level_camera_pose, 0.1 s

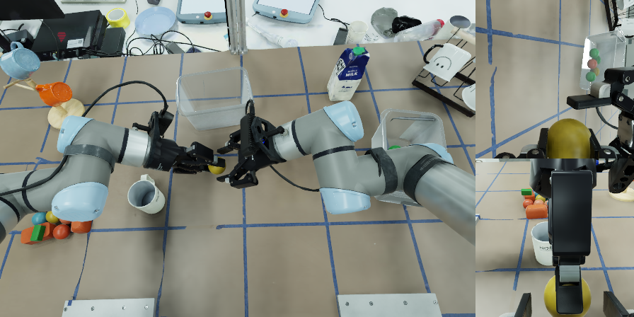R -74 582 247, -82 57 -2, -2 0 100, 71. L -84 584 246, 82 57 1, 57 -82 2, 38. Camera 795, -5 91 41, 100 5 0
R481646312418557498498500600071 L479646312582557501557418502038

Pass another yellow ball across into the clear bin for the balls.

R480646312418557498498500600071 L481646312582557501557418502000
